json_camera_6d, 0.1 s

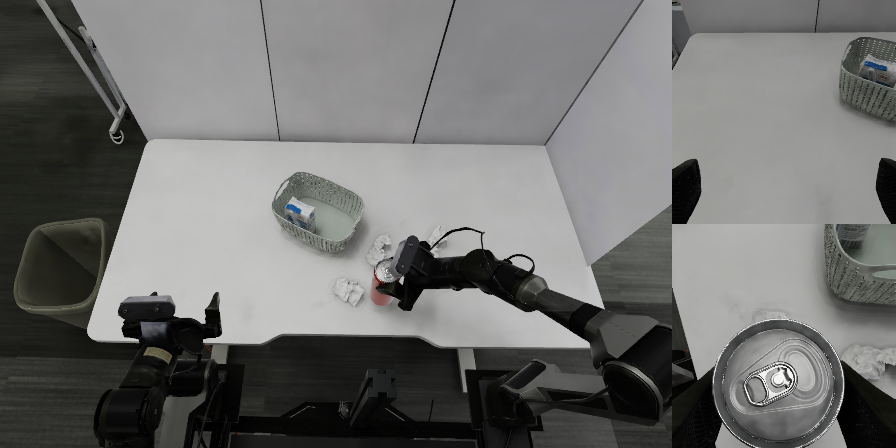R 106 107 841, -66 13 74, 36 -81 46, 57. L -263 133 709, 0 -47 88, 100 1 1, 100. Camera 931, 1 -50 -87
{"right": {"position": [0.106, 0.107, 0.841], "rotation": [-0.663, -0.571, -0.483, 0.361, -0.810, 0.462], "gripper": 0.057}, "left": {"position": [-0.263, 0.133, 0.709], "rotation": [0.010, -0.884, -0.468, 1.000, 0.007, 0.009], "gripper": 0.100}}

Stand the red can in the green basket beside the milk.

{"right": {"position": [0.104, 0.095, 0.817], "rotation": [-0.648, -0.582, -0.491, 0.364, -0.803, 0.472], "gripper": 0.015}, "left": {"position": [-0.263, 0.133, 0.709], "rotation": [0.010, -0.884, -0.468, 1.000, 0.007, 0.009], "gripper": 0.100}}
